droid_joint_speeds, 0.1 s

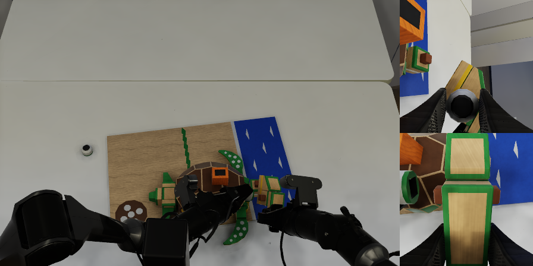R joints 25 64 -26 24 21 2, 227 -163 135, 50 40 -77, 16 -92 -37, 31. L joints -66 105 -46 -27 -41 -58, 260 -94 160, 65 -70 -28, -1 -37 93, 27. Camera -239 -34 1082, 58 3 -82, 6 -100 0

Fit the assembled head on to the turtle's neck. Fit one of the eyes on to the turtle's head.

[-0.02, 0.00, 0.00, 0.03, 0.00, -0.04, 1.00, -0.02, 0.07, -0.07, 0.00, -0.06, -0.02, 1.00]
